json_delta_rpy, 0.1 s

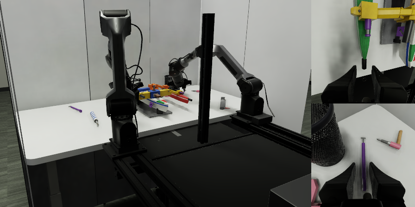R 557 -324 34, 44 -56 -70, -69 -71 14, 24. L 241 151 93, 1 -35 -94, 0 -94 35, 27. Camera -816 626 453, 84 -46 -29, -49 -87 -1

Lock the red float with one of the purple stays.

{"right": {"position": {"x": 0.2, "y": -0.7, "z": -2.7}, "grip": 0.20}, "left": {"grip": 0.28}}
